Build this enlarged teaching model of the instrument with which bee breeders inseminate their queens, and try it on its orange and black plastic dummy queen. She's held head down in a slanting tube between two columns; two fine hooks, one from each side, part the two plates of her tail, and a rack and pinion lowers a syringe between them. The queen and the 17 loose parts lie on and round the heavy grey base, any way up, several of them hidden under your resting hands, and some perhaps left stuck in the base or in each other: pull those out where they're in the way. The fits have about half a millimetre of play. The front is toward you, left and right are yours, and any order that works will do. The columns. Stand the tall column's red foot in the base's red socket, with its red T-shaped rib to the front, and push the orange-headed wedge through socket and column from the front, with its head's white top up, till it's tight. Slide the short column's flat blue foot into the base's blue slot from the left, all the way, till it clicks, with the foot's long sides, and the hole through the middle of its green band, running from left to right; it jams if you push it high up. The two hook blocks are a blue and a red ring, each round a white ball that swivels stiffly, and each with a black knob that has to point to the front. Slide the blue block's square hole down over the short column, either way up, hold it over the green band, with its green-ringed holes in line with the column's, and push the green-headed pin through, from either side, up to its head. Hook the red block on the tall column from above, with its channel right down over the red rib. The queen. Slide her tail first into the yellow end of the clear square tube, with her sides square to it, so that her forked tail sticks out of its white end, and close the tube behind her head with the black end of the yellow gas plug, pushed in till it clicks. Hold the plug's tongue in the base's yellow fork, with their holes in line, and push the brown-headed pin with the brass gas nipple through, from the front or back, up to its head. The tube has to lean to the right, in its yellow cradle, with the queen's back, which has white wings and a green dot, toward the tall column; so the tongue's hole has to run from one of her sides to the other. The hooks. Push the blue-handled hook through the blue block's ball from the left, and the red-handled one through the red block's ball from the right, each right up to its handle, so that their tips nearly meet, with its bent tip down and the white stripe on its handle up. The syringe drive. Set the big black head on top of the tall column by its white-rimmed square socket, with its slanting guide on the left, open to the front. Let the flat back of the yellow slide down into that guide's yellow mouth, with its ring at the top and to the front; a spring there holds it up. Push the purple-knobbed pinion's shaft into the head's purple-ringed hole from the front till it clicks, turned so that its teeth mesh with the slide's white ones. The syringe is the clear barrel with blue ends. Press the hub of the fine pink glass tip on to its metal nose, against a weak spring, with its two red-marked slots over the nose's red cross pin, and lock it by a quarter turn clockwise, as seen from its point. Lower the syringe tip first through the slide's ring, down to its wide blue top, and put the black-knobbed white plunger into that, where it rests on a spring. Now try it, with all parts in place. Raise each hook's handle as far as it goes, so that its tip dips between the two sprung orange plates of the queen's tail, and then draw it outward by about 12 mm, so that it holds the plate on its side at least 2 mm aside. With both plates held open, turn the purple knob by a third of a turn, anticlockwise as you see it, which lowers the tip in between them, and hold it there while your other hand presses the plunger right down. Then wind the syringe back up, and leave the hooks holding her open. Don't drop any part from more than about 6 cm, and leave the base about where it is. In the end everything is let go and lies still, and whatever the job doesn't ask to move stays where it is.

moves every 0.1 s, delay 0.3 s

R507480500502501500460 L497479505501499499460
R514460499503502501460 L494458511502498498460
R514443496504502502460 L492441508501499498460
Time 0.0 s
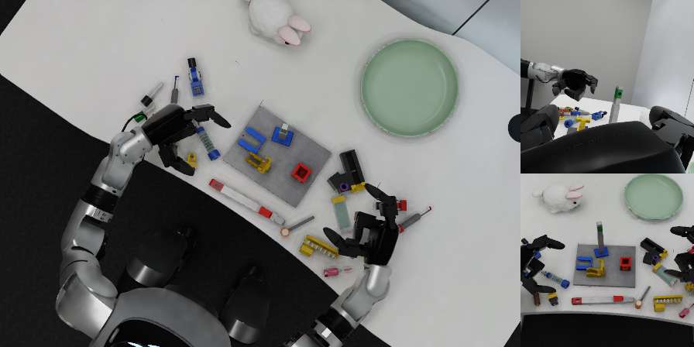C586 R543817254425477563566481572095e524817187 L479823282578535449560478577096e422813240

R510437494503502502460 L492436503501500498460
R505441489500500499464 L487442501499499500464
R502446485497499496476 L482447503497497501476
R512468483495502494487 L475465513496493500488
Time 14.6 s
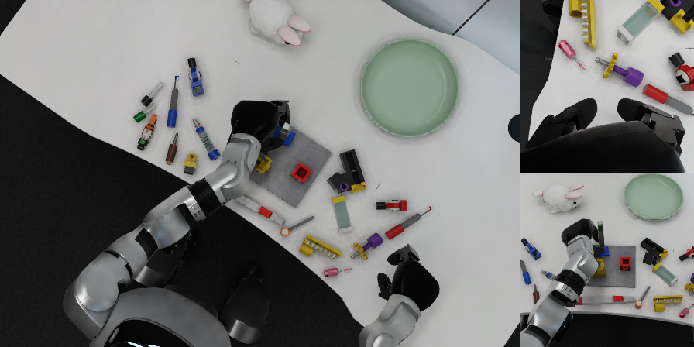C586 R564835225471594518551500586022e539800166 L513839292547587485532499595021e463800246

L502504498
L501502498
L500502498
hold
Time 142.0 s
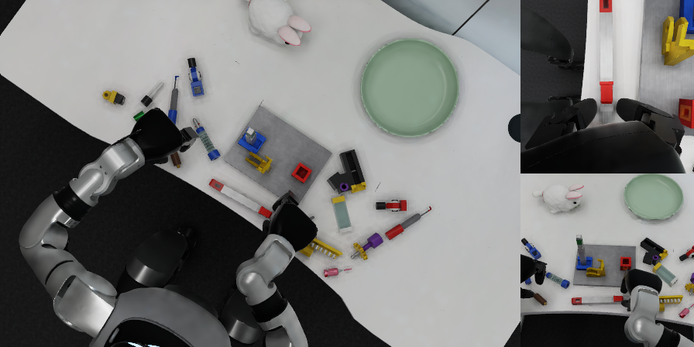C586 R509844250469594516549501587021e516819193 L461832281509599486587499550025e408804241

R497499501501499499505
R498499501500499500505
R499500500500500500505
R499500500500500500505
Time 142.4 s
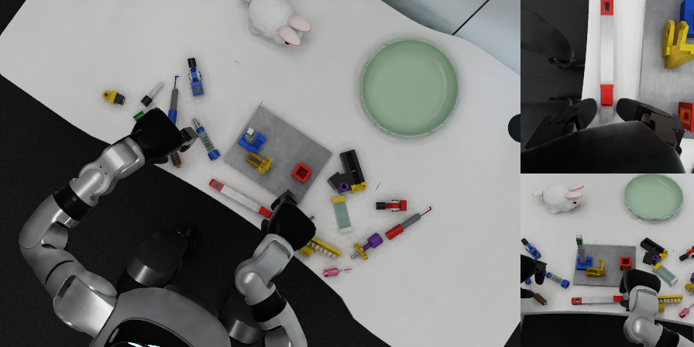C586 R508844251470594516548500588021e516819193 L461832281509599486587499550025e408804241

R499501499500500500505
R500501499500500500505
R500500500500500500505
R500500500500500500505
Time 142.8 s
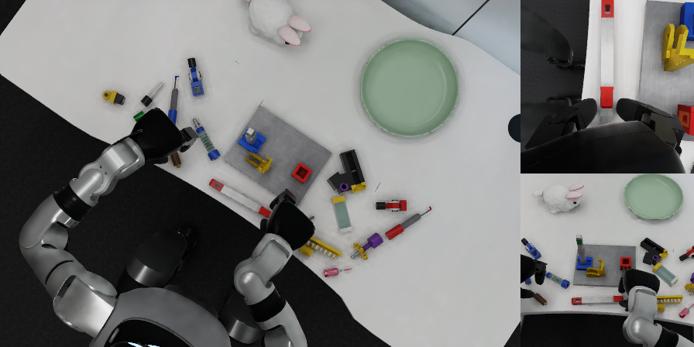C586 R508843251470594516548500588021e515819193 L461832281509599486587499550025e408804241

R500500500500500500505
R499501500500500501505
R499502500500500501505
R497506500500500501505
R497509501499500501505
R497511501499500500505
R497511501499500500505
R497510501499500501505
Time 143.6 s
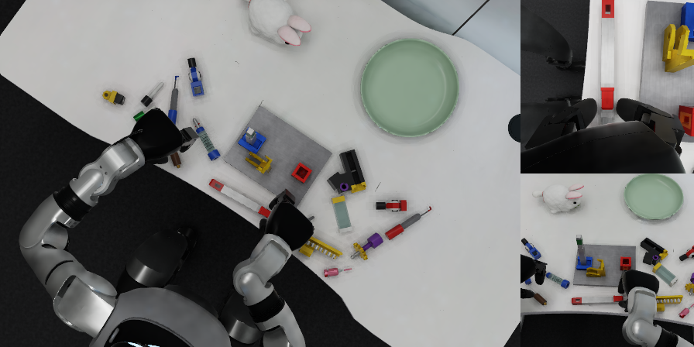C586 R507845251469594517548500588021e514820193 L461832281509599486587499550025e408804241

R497509501499500501505
R498509501500500501505
R497509501500500501505
R498506501499500501505
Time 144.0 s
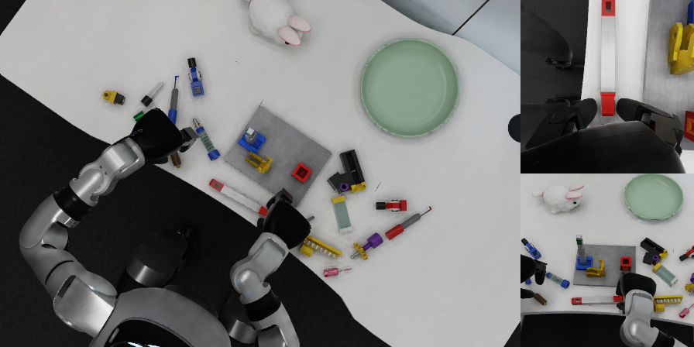C586 R506848251470594517548500588021e512821192 L461832281509599486587499550025e408804241

R498503500499500501505
R499502499499499500505
R499501500500499501505
R499501500500499501505
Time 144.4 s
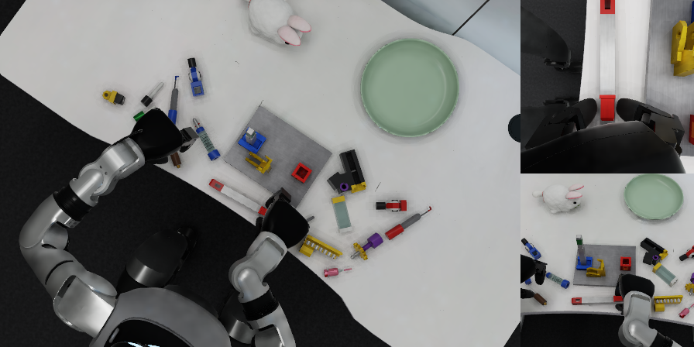C586 R506850252470594517548500587021e511821192 L461832281509599486587499550025e408804241

R498501500500499501505
R499501499499500500505
R500501499499500500477
R500501499500500500477
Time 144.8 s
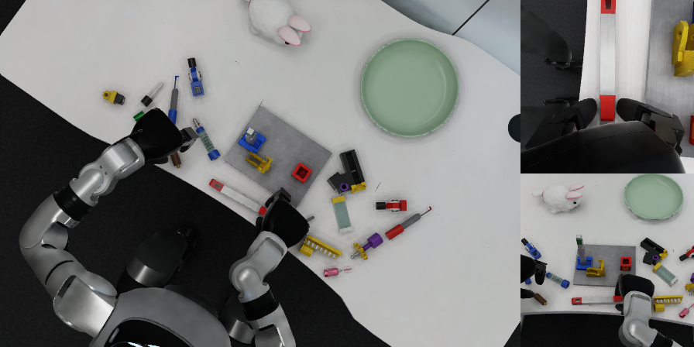C586 R506850252469594517548500588021e511821192 L461832281509599486587499550025e408804241

R500500500500500500486
R500500500500500500488
R500500500500500500488
R500500500500500500488
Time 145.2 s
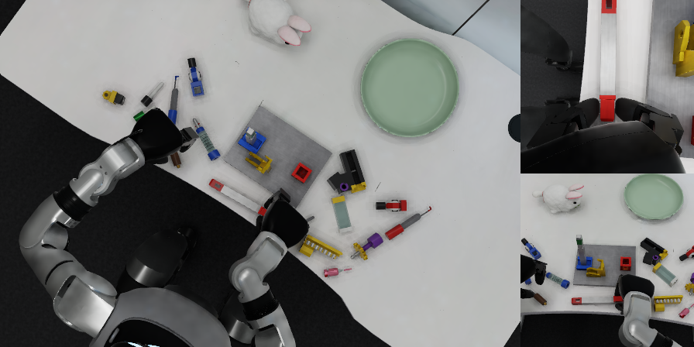C586 R506850252469594516548500588015e511821192 L461832281509599486587499550025e408804241

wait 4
R500491500
R500482500
R512476500500501500490
R524475499500502501490
R537469496499502503490
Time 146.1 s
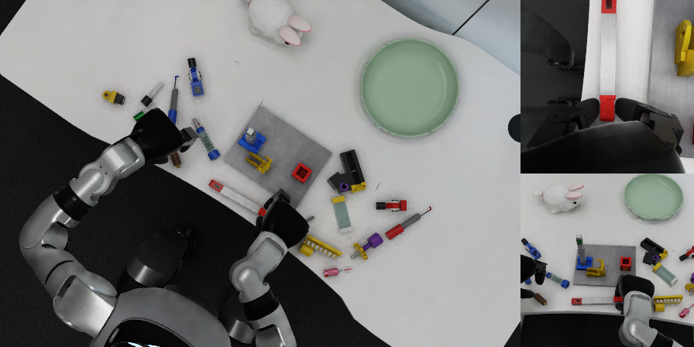C586 R506848251469594515548502588015e513820192 L461832281509599486587499550025e408804241

R543460496500502504490
R545447492501500504490
R544439489502499504490
R552451487499505502490e532473491
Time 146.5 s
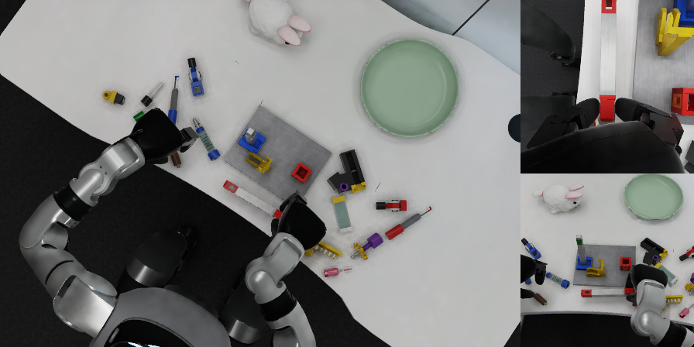C586 R518839250468594513549505587015e523815193 L461832281509599486587499550025e408804241

R559469486495511501490
R569496484491519501490
R575512482491524502490
R574521476493526503490
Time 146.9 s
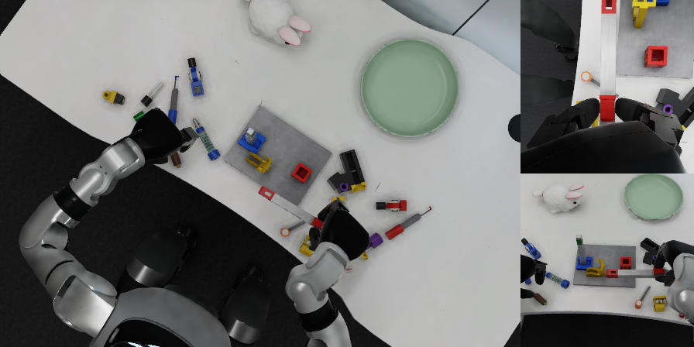C586 R535823245467594511553509584015e535807190 L461832281509599486587499550025e408804241

R574522469494528504490
R572520461498529505490
R569519455501531505490
R564517451505531503490
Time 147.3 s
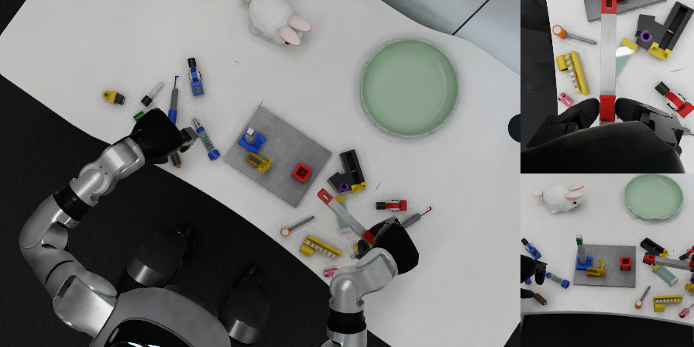C586 R560830237467594509574520564015e538804187 L461832281509599486587499550025e408804241

R561516450507532501490
R554521466510527488490
R549527483511522476490
R531517496508512480490
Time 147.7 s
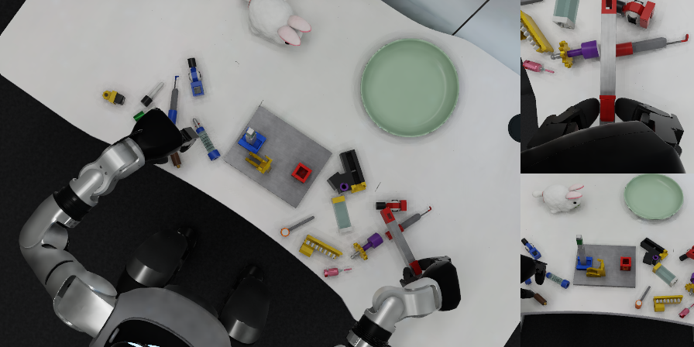C586 R582838221469592522591523534015e539803185 L461832281509599486587499550025e408804241

R517504496504506490490
R509494498502502495490
R506493501502501497490
R505493501
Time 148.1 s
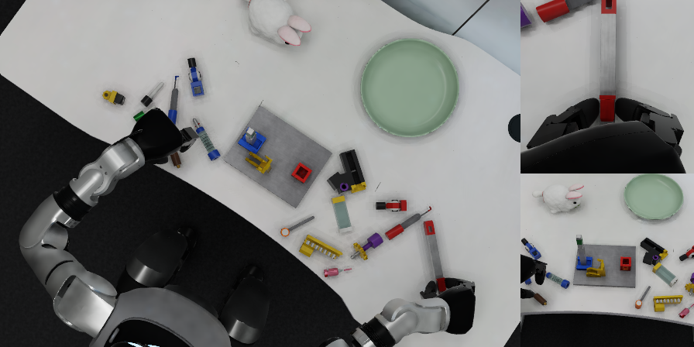C586 R592847217491594533598503517015e538805187 L461832281509599486587499550025e408804241

R504494500
R504495500
R503496501
R502498500
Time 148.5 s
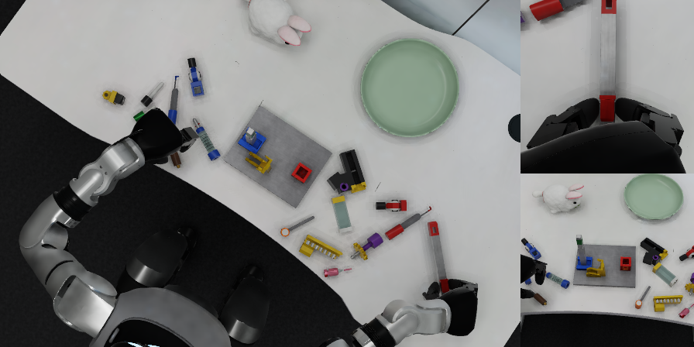C586 R593846217493594534599501517015e538805187 L461832281509599486587499550025e408804241

hold
hold
hold
R500502500
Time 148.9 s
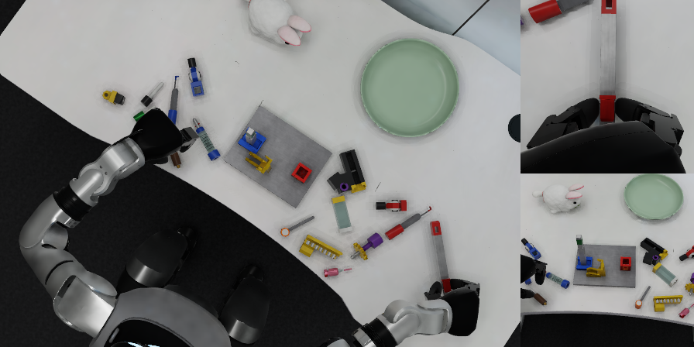C586 R594845217494594535599500516015e538804187 L461832281509599486587499550025e408804241

R500504500
R500506500
R500508501
R499507502
R498508501
R498509501
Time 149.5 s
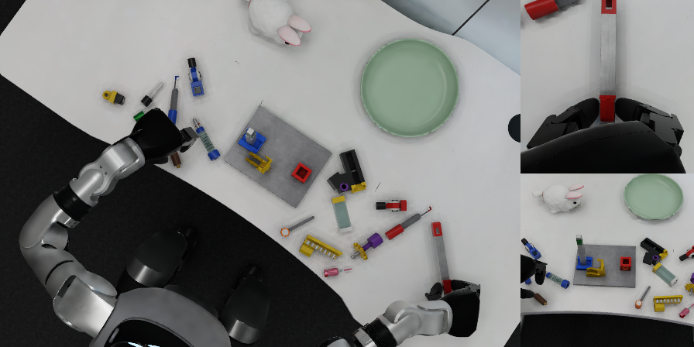C586 R594847217495594534599500516015e538804187 L461832281509599486587499550025e408804241

R498507502
R498505502
R498502502
R499501502
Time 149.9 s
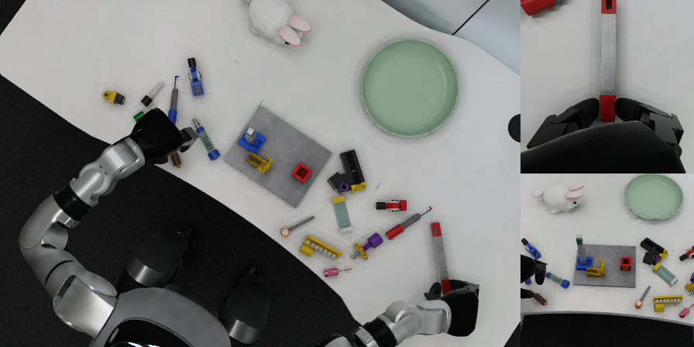C586 R594849216495594534599500516015e538804188 L461832281509599486587499550025e408804241

R499501502
R498501502
hold
hold
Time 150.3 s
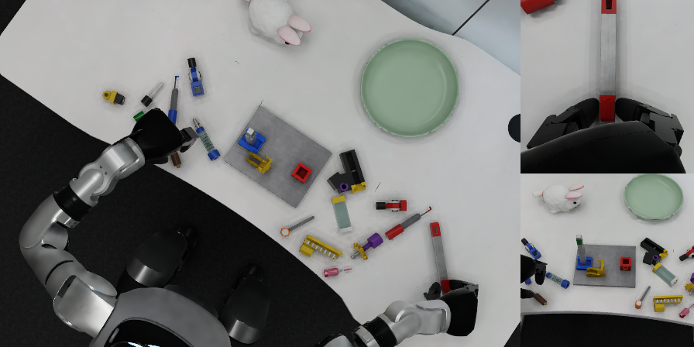C586 R594849217494594535599500516015e538804188 L461832281509599486587499550025e408804241

R499502499
R499502499
R499502499
hold
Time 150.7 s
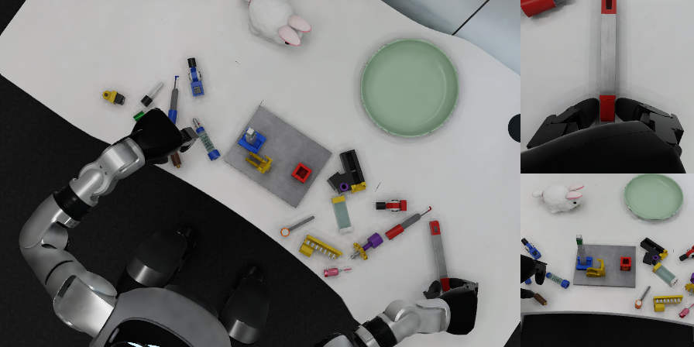C586 R594849217495594535599500516015e538804189 L461832281509599486587499550025e408804241

R500501500499500500516
R500500500499500500516
R500500500500500500512
R500499500500499500508
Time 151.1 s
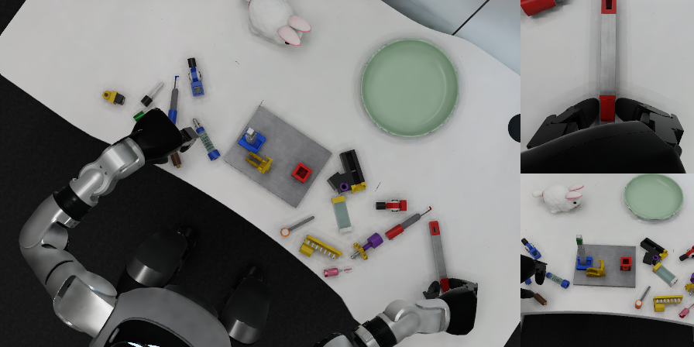C586 R594850217494594535599500516016e538804189 L461832281509599486587499550025e408804241

R500499500500499500507
R500500499500500500506
R501500499499500500506
R501500499499500500506
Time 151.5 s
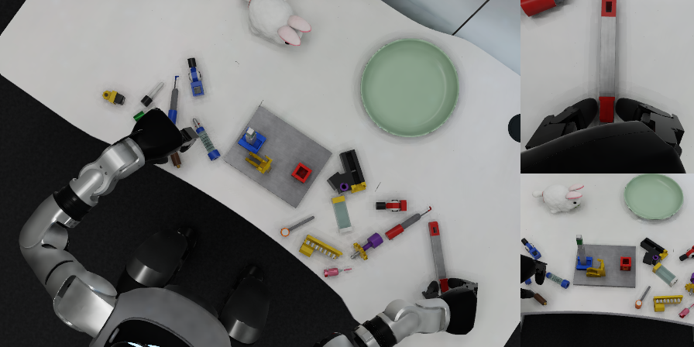C586 R594849217494594535599500517020e538804189 L461832281509599486587499550025e408804241

R500501499499500500506
R501499500500500499506
R501499500500500499505
R501500499500500500505
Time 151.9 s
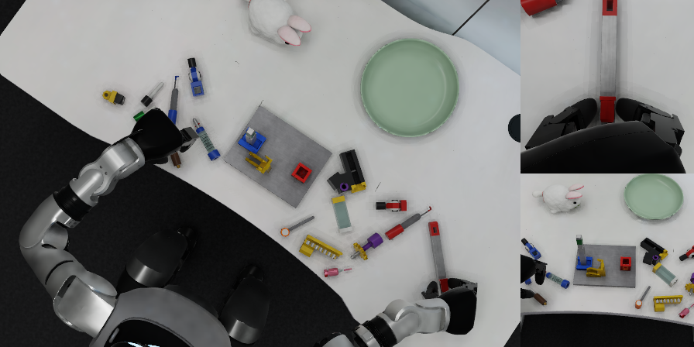C586 R594850217493594534599501516021e538804189 L461832281509599486587499550025e408804241

R500500499500500500505
R500501499500500500505
R500500501500500500505
R500500500500500500505
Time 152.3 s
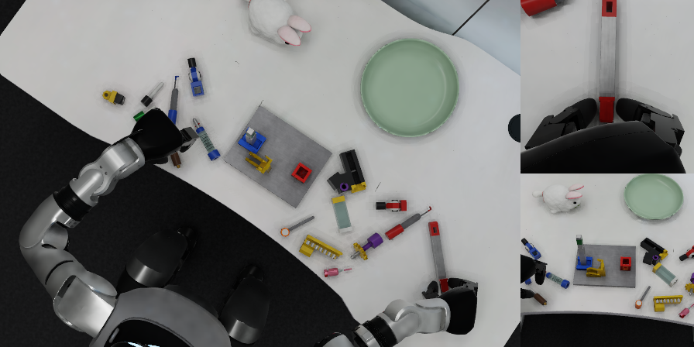C586 R594850217494594534599500517021e538804189 L461832281509599486587499550025e408804241

R500500500500500500505
R500500501500500500505
R500500500500500500505
R499500500500500500505
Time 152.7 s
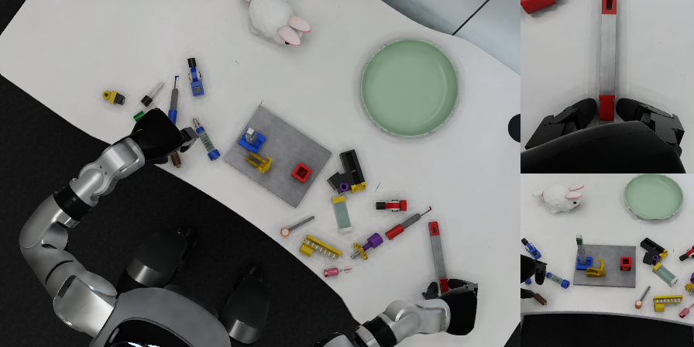C586 R594849217494594534599500517021e538804189 L461832281509599486587499550025e408804241

R500500501500500500505
R500500500500500500505
R499501500500501501505
R499500501500500500505
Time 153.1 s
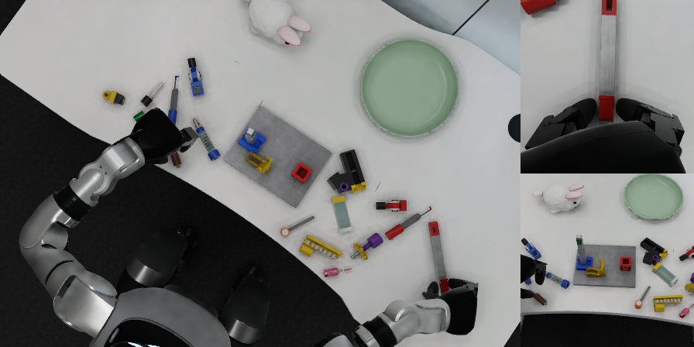C586 R594849217495594534599500517021e538804189 L461832281509599486587499550025e408804241

R500500500500500500505
R500500500500500500505
R500501499500500500505
R500501500500500500505
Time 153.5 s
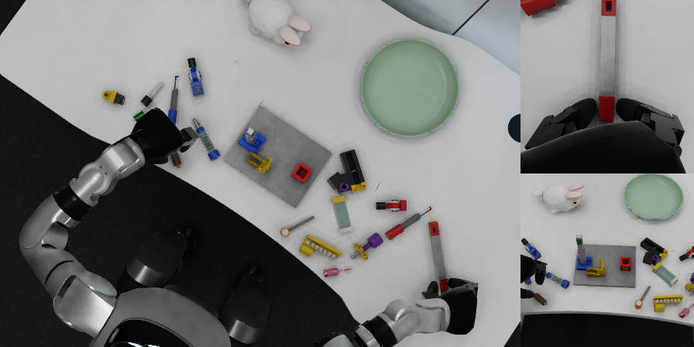C586 R594849217494594534599500516021e538804189 L461832281509599486587499550025e408804241

R500493497500500500505
R501485495500500500505
R501479495500500500505
R501477496500500500505
R489479508496498501505
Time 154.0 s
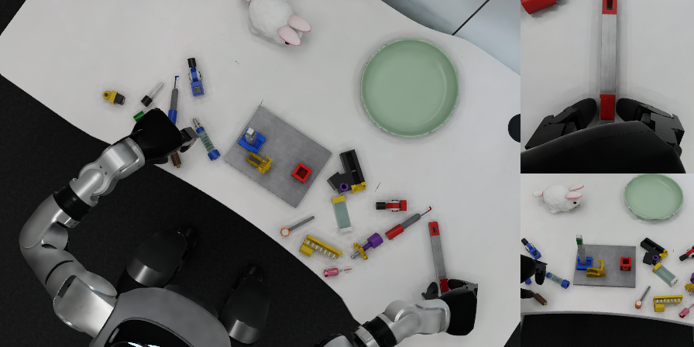C586 R594848216493594534599501517021e538804187 L461832281509599486587499550025e408804241

R478479520492497501505
R466477532492497500505
R458474539495497499505
R452486543500497498505
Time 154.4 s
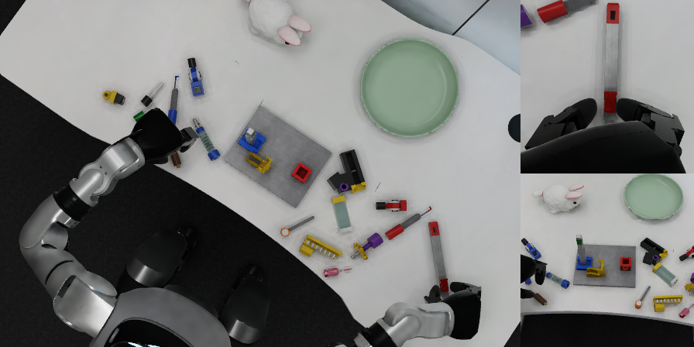C586 R591841218491595530598503519021e538805186 L461832281509599486587499550025e408804241

R448500544504498498505
R446508542507499499505
R448506539508499498505
R470500523505500497505
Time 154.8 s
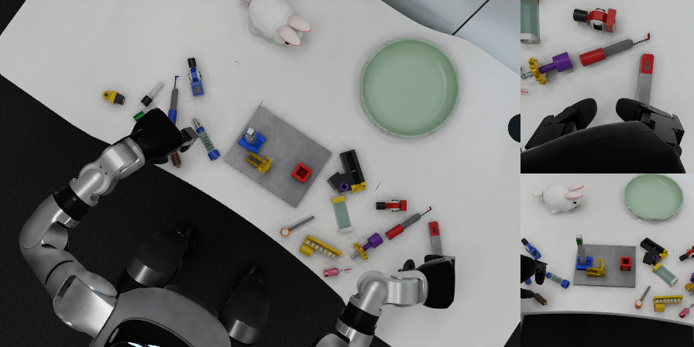C586 R574837233489596527597504524021e534807191 L461832281509599486587499550025e408804241

R489497510503501497505
R501496502501501497505
R500497502501500499505
R500498502501500499505
